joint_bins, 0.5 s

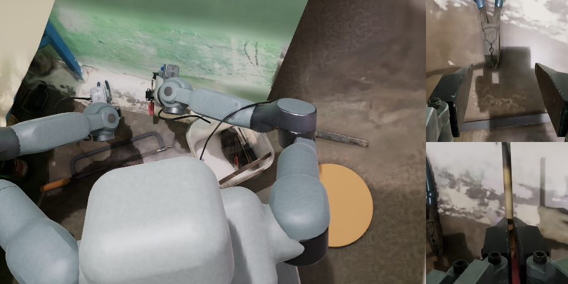R joints -19 73 -49 71 119 -11 43, 519 66 118, 33 32 -89, -17 -90 -39, 5. L joints -13 -52 96 -92 -127 3 -48, 482 221 141, 37 12 -92, 0 -99 -13, 46. Camera 20 -57 1451, 22 -4 -97, -19 -98 0

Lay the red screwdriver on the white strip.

123 153 122 79 116 132 99 0 128 128 128 128 128 128 128 118
